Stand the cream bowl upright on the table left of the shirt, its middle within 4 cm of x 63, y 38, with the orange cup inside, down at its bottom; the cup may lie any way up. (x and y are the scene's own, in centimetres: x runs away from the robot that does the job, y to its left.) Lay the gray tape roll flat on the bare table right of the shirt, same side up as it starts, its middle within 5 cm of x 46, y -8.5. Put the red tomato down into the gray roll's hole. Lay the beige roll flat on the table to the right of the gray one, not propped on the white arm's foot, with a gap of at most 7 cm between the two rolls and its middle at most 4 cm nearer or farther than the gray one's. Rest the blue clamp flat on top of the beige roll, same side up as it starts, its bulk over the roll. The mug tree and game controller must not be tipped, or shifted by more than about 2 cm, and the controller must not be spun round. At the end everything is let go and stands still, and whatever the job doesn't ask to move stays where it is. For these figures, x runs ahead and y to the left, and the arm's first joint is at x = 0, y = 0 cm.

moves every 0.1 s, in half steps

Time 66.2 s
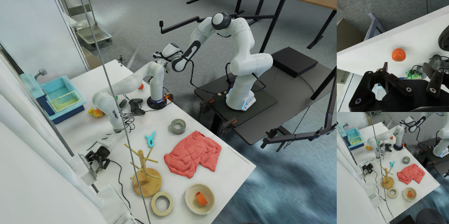C549 R454741546438577484529503404088e587635553

R484514497494502499500
R486512497494502499500
R488510498
R492506498
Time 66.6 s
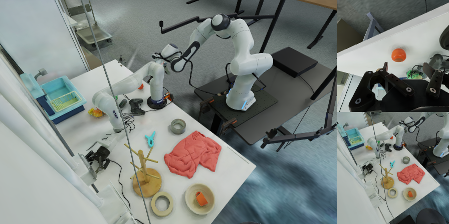C549 R452743545438577482528501404088e586638554

R496502499
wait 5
R504500501
R504500501
R504498501
hold
hold
hold
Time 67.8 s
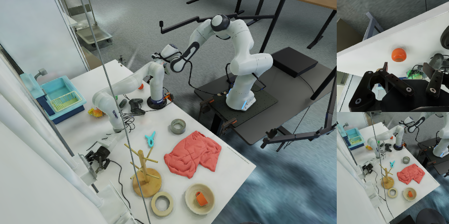C549 R451743545438576482528500404088e586639554

hold
hold
R504500499
R505500497
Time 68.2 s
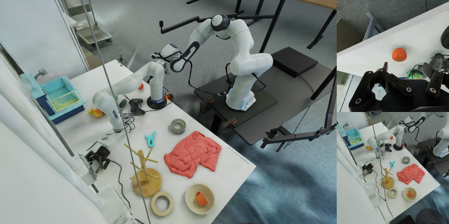C549 R451743546438577482528500404088e586639554

R505502497
R503502496
hold
hold
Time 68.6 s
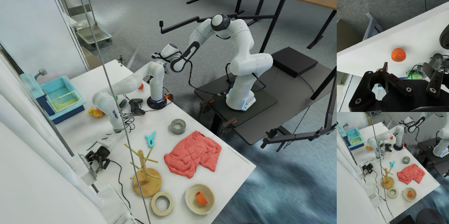C549 R452743545439577482528500404088e586638554

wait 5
R485512505
R471524510
R455542509
R442554506
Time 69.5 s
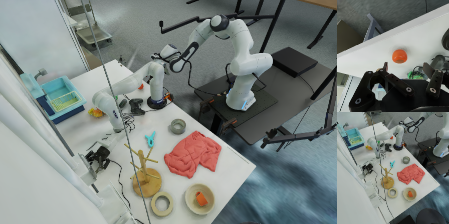C549 R450745546439578483528501404088e584639553

R438558502
R441560498
R449556500
R457552501
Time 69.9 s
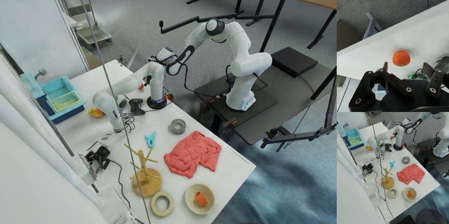C549 R444751544439578483528501404088e578645552

R464544505
R470540506
R473536505
R474536505
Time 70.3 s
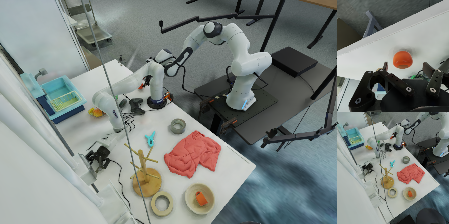C549 R441754544439577483528501404088e576649551

R475536503
R475536503
R479532504
R485528505
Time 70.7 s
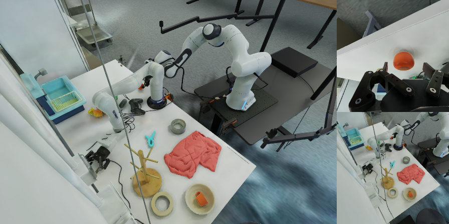C549 R439755544439577483528501404088e574651550

R489526506
R491524506
R491522506
R491522504
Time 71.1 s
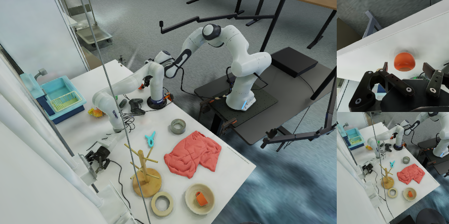C549 R439756544439577483528501404088e574652550

R491520502
R492514500
R492506498
R494498499
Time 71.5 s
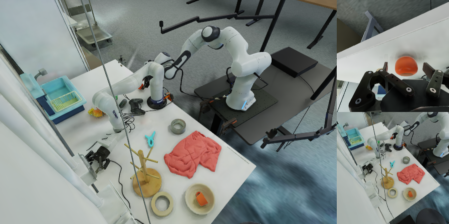C549 R438760544439577482528500404088e573655550

R496492497
R500492498
R504494499
R506498501
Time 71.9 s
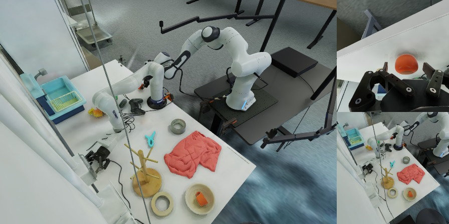C549 R437759544438577482528500404088e573656550

R506498501
R506498501
R506498501
R506498501
R506498499
R504498499
R505498497
R505498497
R505498497
R505498497
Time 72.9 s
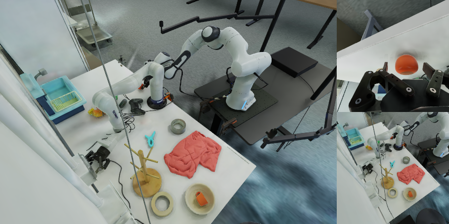C549 R438759544438577482528500404088e574656550

R504498499
hold
hold
hold
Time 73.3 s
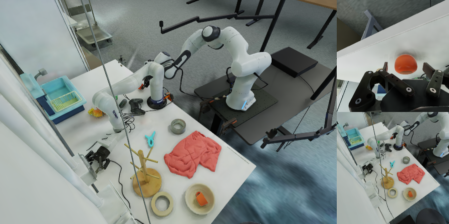C549 R438758544439577482528500404088e574655550

hold
hold
hold
R500502502500502500460
R500502502500502500460
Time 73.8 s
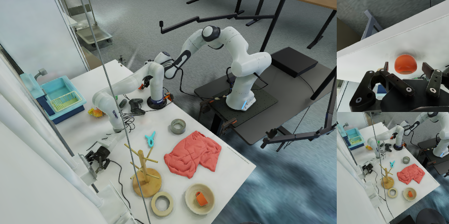C549 R438758544439577482528500404080e574655550

R500502502500502500460
R498500502500502500460
R498498500500502500460
R498498500500502500460
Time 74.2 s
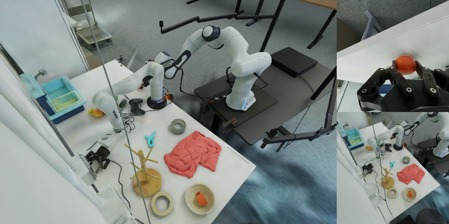C549 R438759544439577482528500404052e574655550

R498500498500502500460
R496500497500500502460
R496500497500500502460
hold
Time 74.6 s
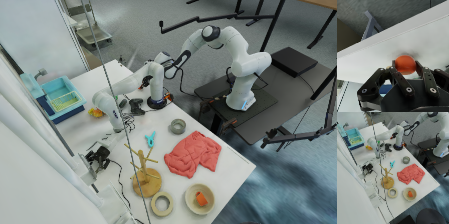C549 R438759544439577482528500404052e574655550

hold
hold
hold
R515480505500508498490
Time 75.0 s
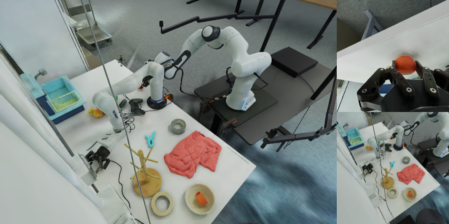C549 R438758544438577483528500404052e574653550

R532460511501514496490
R569436520502524490490
R601414527503532484490
R619422529506534483490
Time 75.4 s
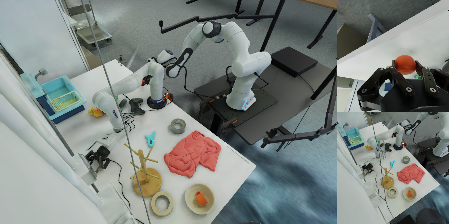C549 R445752547437577489516500401052e574642547

R625436526506532481490
R626452522504532482490
R598466510501524486490
R595476505500524488490
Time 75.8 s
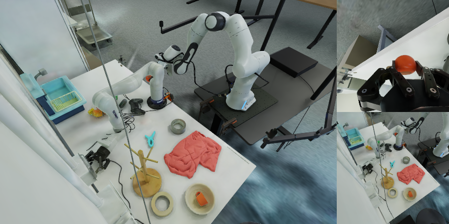C549 R460744552441581500502502400052e574622537

R595480503499524487490
R603484505499526487490
R586486501499520487490
R588486500500520488490
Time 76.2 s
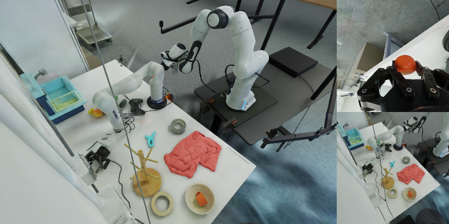C549 R472742555445583507490502400052e575612529

R592486501500520488490
R600486502500524488490
R584490497500518490490
R588490490500520488490
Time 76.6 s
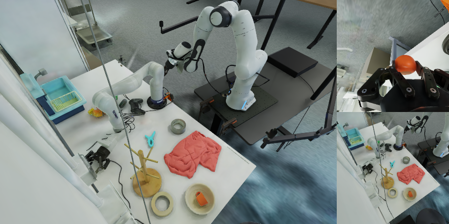C549 R484739558449585514479503402052e576605522

R593490484500522488490
R602492482499526485490
R584494479499520487490
R585494466499518485490
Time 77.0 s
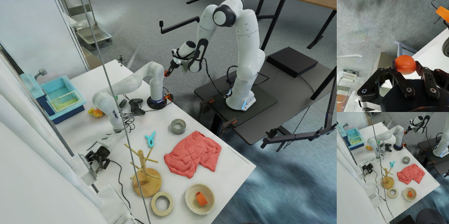C549 R495736558454587520468505406052e578598513

R589496457499518484490
R594498450500518482490
R589500426498502479490
R583502413499486475490
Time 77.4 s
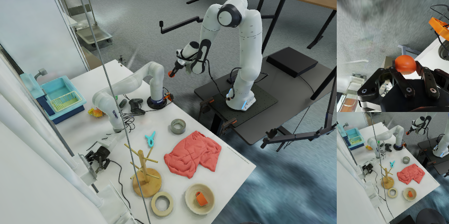C549 R506734552460589523460506409052e581593504

R581504406497474473490
R565506432499476477490
R554506427499476477490
R544510417499472477490
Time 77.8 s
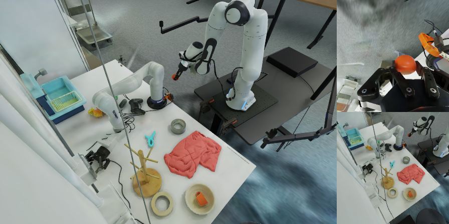C549 R513734541464591519468507406052e587589499

R537512399499470475490
R530512414500474480490
R528510412500474480490
R530510414500474480490
